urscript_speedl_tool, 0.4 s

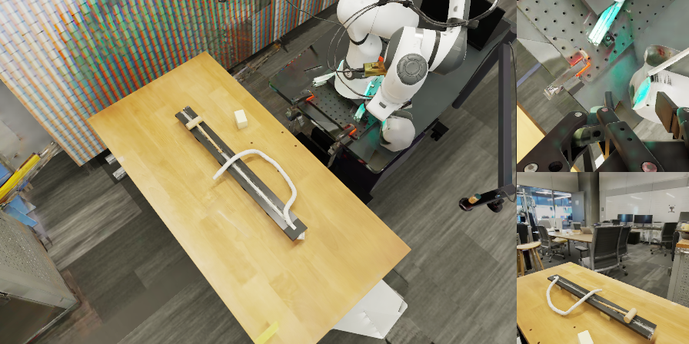R 404 956 720, 13 93 35, 99 -14 -1, 45. Camera 1218, 0 89 46, 100 0 0

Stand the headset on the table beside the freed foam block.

speedl(in_tool([0.002, 0.021, 0.010, -0.01, 0.01, -0.02]), a=5)
rq_move(127)
